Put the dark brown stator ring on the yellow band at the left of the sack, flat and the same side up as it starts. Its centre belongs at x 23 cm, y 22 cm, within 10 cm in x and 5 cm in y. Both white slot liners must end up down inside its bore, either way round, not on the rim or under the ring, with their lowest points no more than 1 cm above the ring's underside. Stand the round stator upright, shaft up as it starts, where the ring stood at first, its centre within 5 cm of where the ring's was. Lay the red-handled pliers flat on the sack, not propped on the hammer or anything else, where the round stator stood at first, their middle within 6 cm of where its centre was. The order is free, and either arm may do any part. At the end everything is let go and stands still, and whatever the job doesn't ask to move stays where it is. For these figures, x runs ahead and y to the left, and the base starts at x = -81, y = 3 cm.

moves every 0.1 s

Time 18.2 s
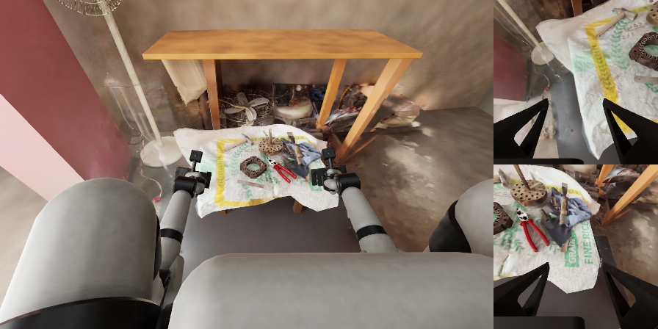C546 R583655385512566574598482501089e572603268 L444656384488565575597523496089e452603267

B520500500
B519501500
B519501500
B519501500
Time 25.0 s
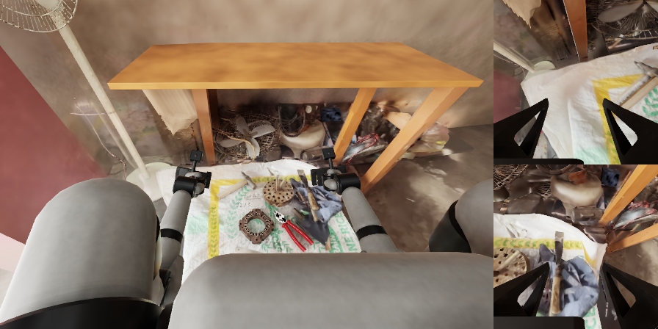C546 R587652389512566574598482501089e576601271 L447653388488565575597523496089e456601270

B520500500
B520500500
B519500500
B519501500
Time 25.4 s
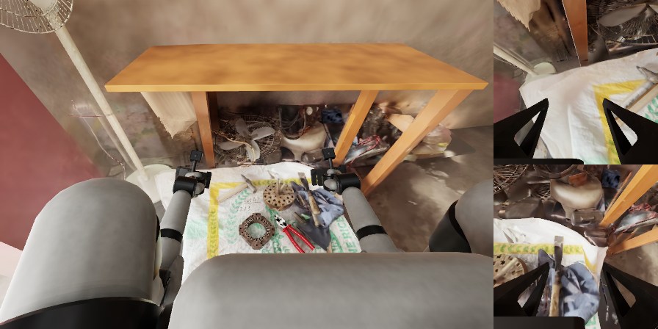C547 R583653389510566575598482502089e575601271 L444654386487565575597523497089e455601268

B519501500
B515501500
B510500500
B505500500
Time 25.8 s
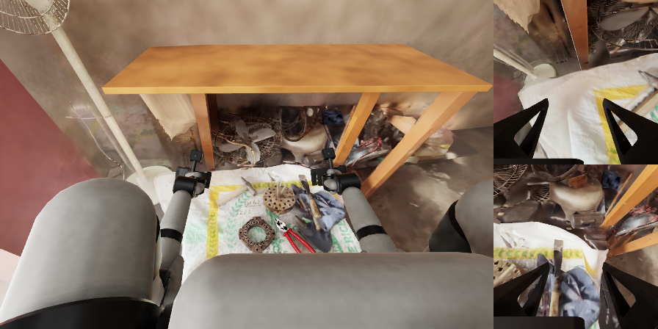C546 R583655386510566575598482503089e574603268 L444656383487565575597523498089e455603265

hold
hold
hold
L512503488496513505468
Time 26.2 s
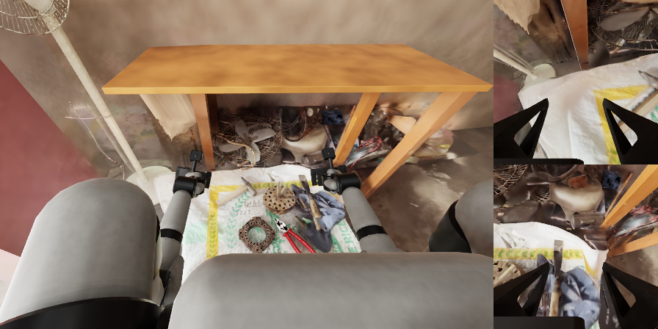C546 R583655386510566575598482503089e574603268 L445655383488565575597523495083e453602264

L524506476493525511468
L526510467490531514481
L520514464489530515500
L520511466490531515500
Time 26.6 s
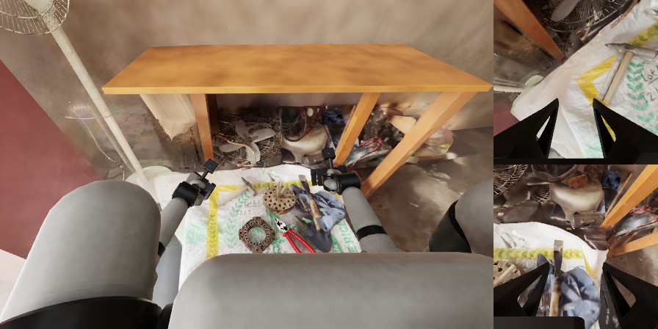C546 R583655386510566575598482503089e574603268 L457659371507574567581535454056e440597259

L523508469491531515500
L522503473492531514500
L523501475493532514500
L522502474493532514500
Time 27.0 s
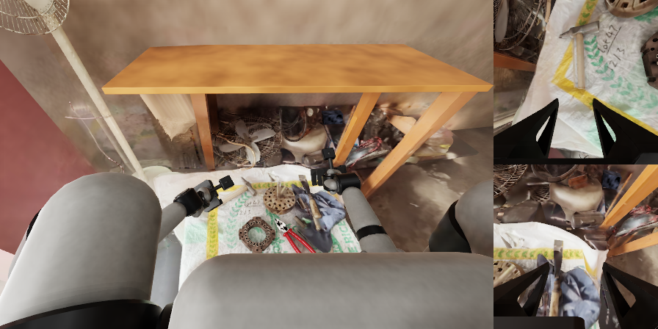C546 R583655386510566575598482503089e574603268 L469663358518584551545538420056e429587261

L523503474492531514500
L524502474492531514500
L524502476493531513500
L523503476493531513500
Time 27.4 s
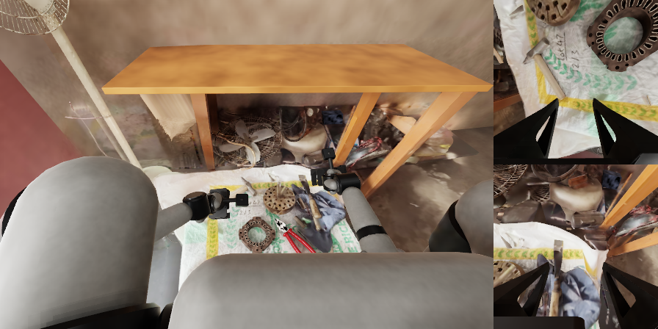C546 R583655386510566575598482503089e574603268 L481665346521593531499532405056e426579267

L522505475492531514500
L524506475492531514500
L528505477493531512500
L529506477493531512500
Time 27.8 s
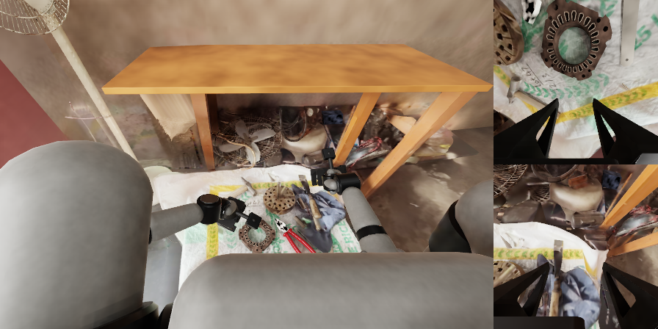C546 R583655386510566575598482503089e574603268 L490670334512599511454515413056e429576273

L527507476492531513500
L527507477494524510500
L528507479496517506500
L517505488498509503500
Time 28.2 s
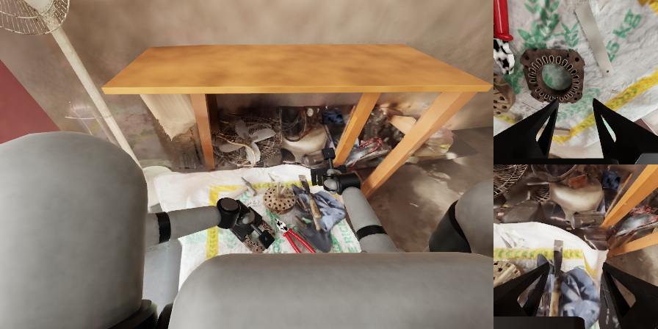C546 R583655386510566575598482503089e574603268 L501673324502600500429502430056e435577279

L506502496500503501500
L499499502
L498499502
L497500502
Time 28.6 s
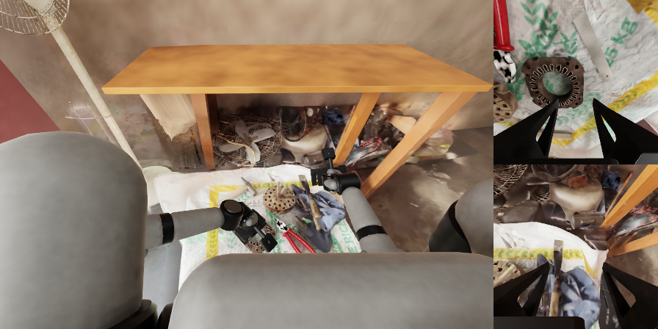C546 R583655386510566575598482503089e574603268 L502674323502600500428501431056e436578279

L498500502
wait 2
L497512499
L495524498
L497532496
L505532493
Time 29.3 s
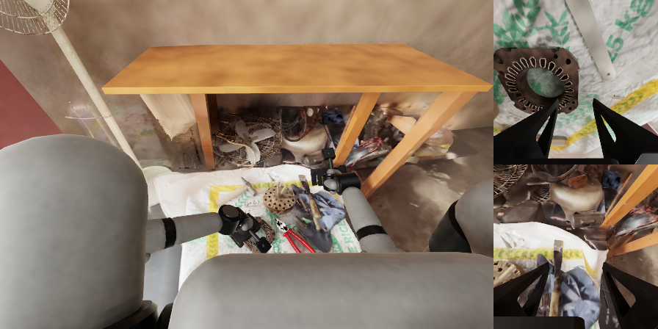C546 R583655386510566575598482503089e574603268 L498683323499600501428499430056e438580278

L510524496
L508519497
L507510498
L506504497
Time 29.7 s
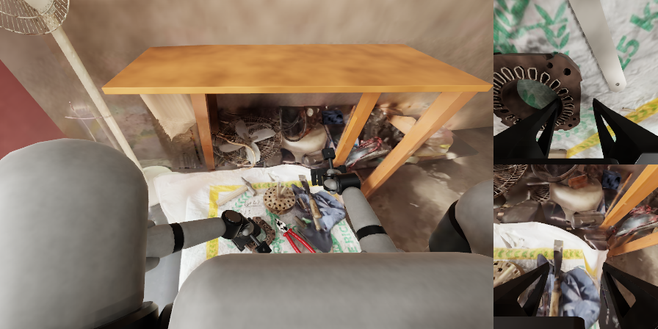C546 R583655386510566575598482503089e574603268 L498689323499600501428500430056e442584278

L506500498
L505500498
L505500498
L505501498
L504500499
L503500499
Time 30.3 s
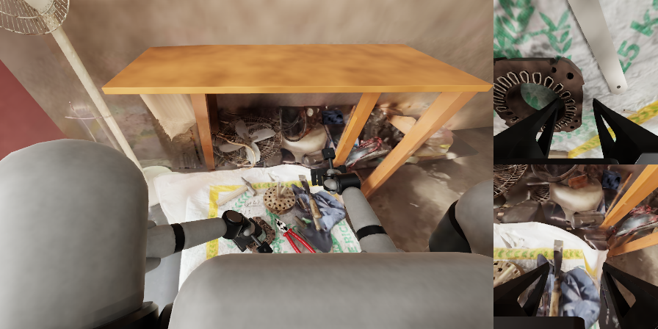C546 R583655386510566575598482503089e574603268 L500689323500600500428500431056e442584278

hold
hold
L500500500499500500460
L500500500499500501460
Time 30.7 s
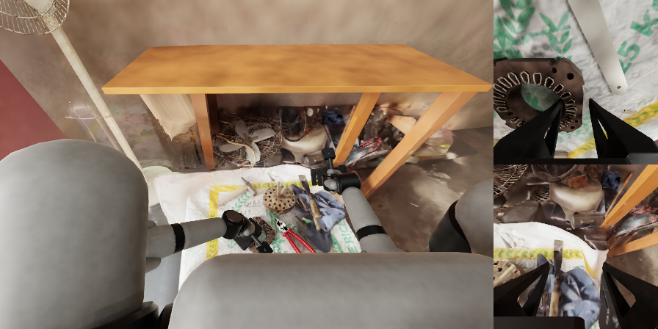C546 R583655386510566575598482503089e574603268 L500689323500600500428501431037e442584278

L500500500500500501460
L499500500500500500470
L498500500500500500471
L498500500500500501471
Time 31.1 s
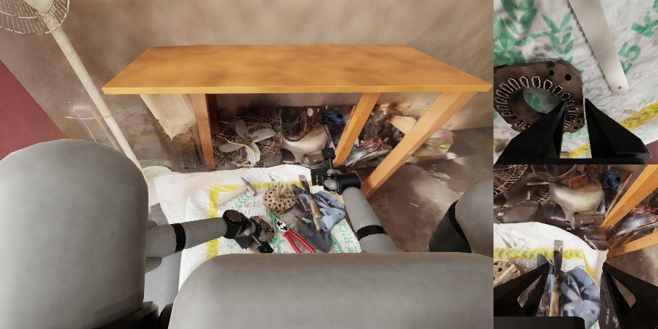C546 R583655386510566575598482503089e574603268 L500689323500600500428500431030e442584278

L500500500500500500471
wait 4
L500491500
L500483500
L500484502
L504488508
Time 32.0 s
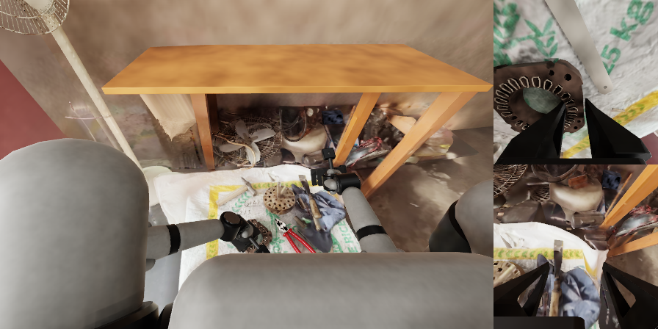C546 R583655386510566575598482503089e574603268 L497688319498600497428496431030e440583277

L507490512503499498490
L509490512503500498490
L509490511503500498490
L509490511502500498490
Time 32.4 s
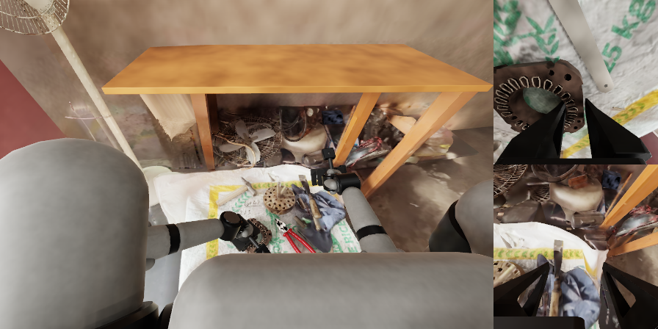C546 R583655386510566575598482503089e574603268 L498687320498600498428497431030e440583277

L508491510
L505495507
L504497504
L503498501
